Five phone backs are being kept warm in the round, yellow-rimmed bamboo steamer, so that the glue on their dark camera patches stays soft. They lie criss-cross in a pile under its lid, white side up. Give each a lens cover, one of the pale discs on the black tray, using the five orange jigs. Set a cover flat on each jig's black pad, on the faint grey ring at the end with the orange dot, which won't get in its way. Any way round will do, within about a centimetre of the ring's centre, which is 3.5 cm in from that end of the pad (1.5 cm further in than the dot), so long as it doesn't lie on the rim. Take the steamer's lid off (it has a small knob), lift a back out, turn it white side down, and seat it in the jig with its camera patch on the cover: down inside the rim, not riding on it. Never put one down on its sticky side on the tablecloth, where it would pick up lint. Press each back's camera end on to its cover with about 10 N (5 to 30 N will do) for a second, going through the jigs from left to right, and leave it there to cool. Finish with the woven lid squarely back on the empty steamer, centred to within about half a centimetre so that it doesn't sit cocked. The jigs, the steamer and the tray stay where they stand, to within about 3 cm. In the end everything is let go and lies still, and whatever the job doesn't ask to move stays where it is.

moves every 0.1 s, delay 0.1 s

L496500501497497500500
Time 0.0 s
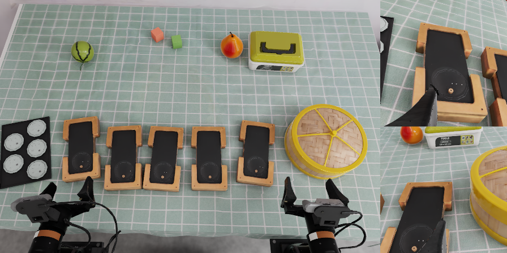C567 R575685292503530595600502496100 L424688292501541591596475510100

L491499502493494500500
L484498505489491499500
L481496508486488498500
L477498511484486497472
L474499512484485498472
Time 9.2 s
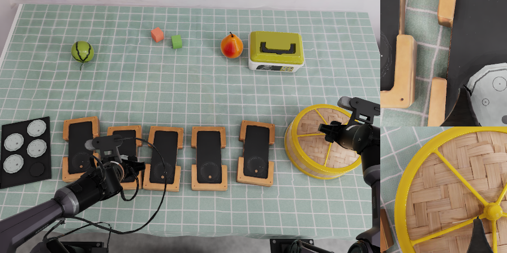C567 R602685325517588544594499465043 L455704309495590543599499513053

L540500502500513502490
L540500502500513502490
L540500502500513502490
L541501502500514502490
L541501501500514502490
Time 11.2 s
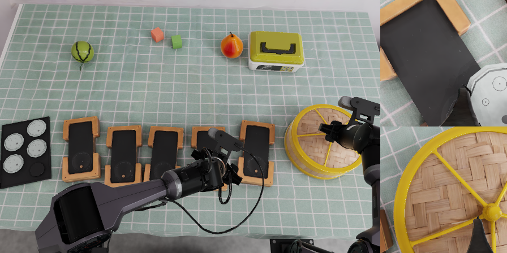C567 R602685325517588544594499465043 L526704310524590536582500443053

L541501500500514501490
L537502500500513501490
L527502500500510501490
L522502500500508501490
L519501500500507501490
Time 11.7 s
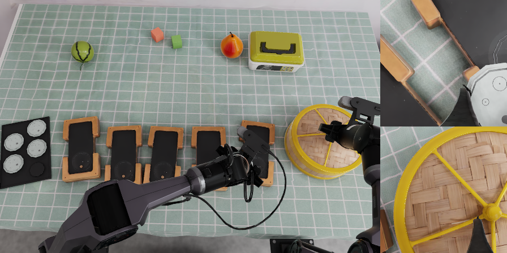C567 R602685325517588544594499465043 L540704310529590531573500431053

L518501500500507501490
L516500500500506501490
L512501500500505501490
L509501500500504501490
L509501500500504501490
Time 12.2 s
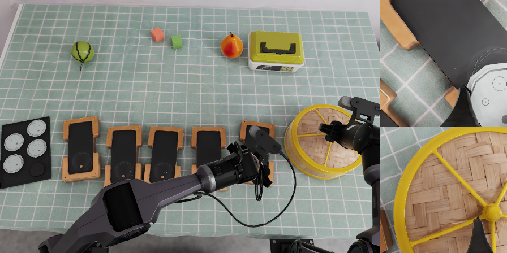C567 R602685325517588544594499465043 L546705310530591529568501427053

L509501500500504501490
L510500500500504500490
L508500500501503500490
L505500500
L503501500
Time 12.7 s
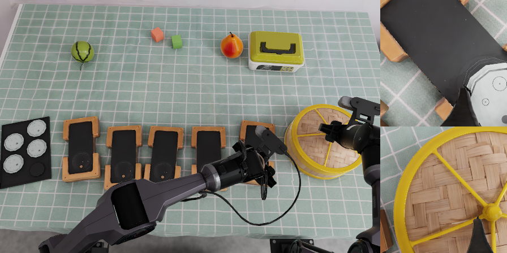C567 R602685325517588544594499465043 L549705310531591528565501424053

hold
hold
hold
hold
R501504505 L501505503
R502508510 L502510506501501499490
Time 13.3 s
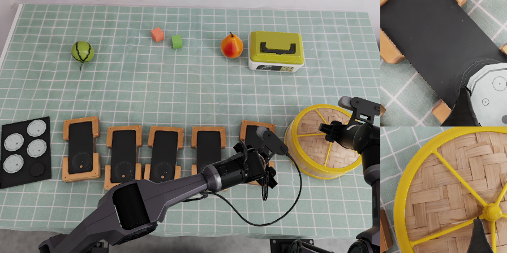C567 R602685325517588544594499465043 L550705310531591528565501424053

R502510512 L502512507
R502510513 L502512507
R501508510 L500511507
R501508508 L498511506
R500509505 L498510506
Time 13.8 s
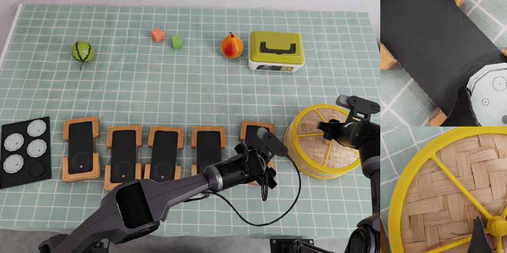C567 R603689329517589543593500464043 L551709310533590528564500423053

R499511502 L498510506
R498509500 L498508505
R498506500 L498505505
R498503500 L497503505
R498503500 L497502505
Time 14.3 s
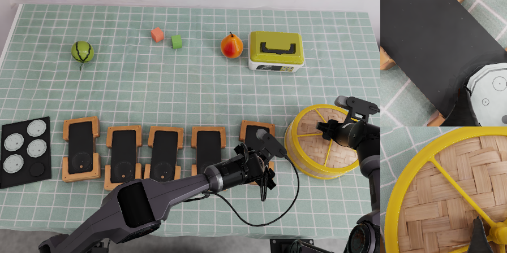C567 R603691329518588544593499464043 L551711310533590527564500423053

R498503500 L497502505501499499514
R498503500 L498502505501499499510
R499502500 L498500505501499499506
L499498504
L499498502
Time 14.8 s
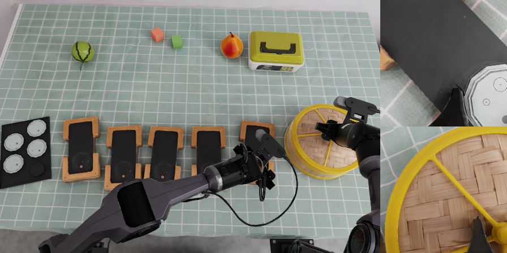C567 R603692329517588544593499464043 L551712311533590528564501423063

L499498501
R500500500500500500460
R500500500500500500460
R500500500500500500472
R500500500499500500483
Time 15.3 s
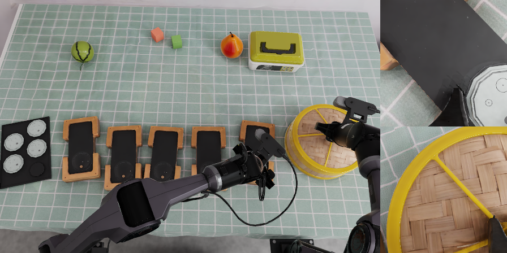C567 R603692329517588544593500464018 L550712311533590528564501423063

R500500500499500500483
R500500500499500500483
L501491500
L501483500
L490479501499500500500
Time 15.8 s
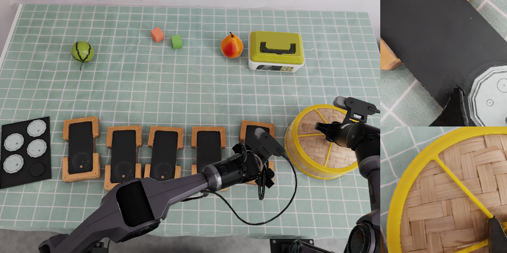C567 R603692329517588544593500464018 L550711312533590529565501424063

L479478503499499500500
L468485503
L460494505498498501500
L459498505498498501500
L460499505
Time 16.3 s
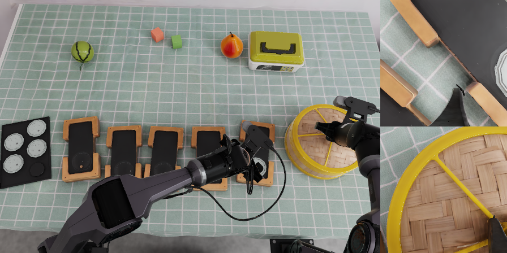C567 R603692329517588544593499464018 L536704314530591529567501426063

L461497505499498500500
L462497505
L462497505499498499500
L461498505
L461498506499498500500
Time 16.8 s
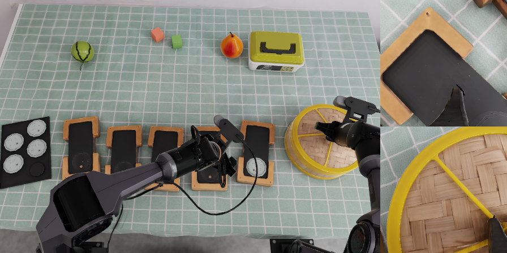C567 R603692329517588544593499464018 L519703317529591529569501428063

L461497506
L461497506499498500510
L461498505499499500510
L461498505499498499505
L461498505499499500500
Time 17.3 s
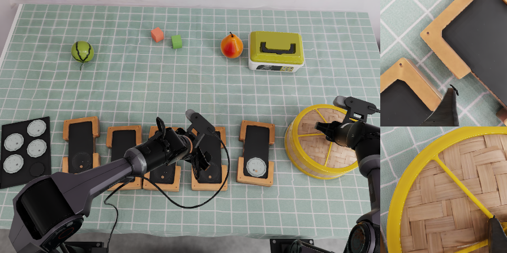C567 R603692329517588544593499464018 L501702320527592529572501431072

L461498506499498500500
L461498506
L461499506498499499500
L460499506498499499500
L461499505499498500500
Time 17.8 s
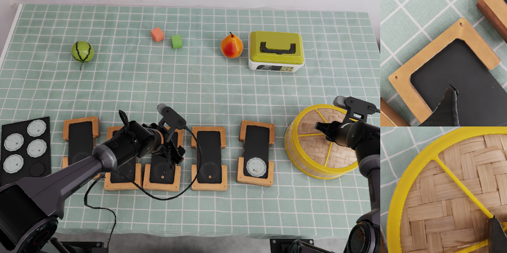C567 R603692329517588544593499464018 L484701323525592529574500433072

L461499505
L460500505499499500500
L460501505498499500500
L460502504
L460502503497499500500
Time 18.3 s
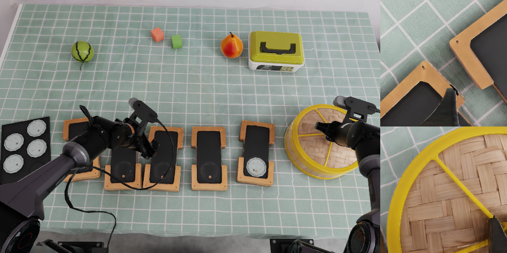C567 R603692329517588544593499464018 L465700327524593529577501436072

L460503503497499500500
L460503503497498500500
L461504503
L461505503498499500500
L461505503498499500500
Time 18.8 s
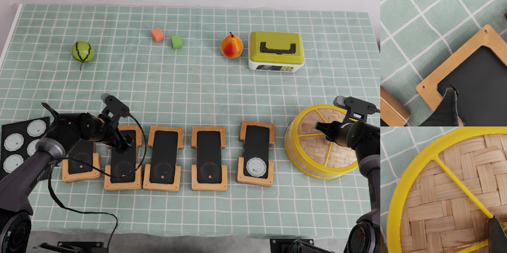C567 R603692329517588544593499464018 L447700330522593529579500439072

L461506503
L461506503497499500500
L462507503497499500500
L462508505497499499500
L462508506497499499500
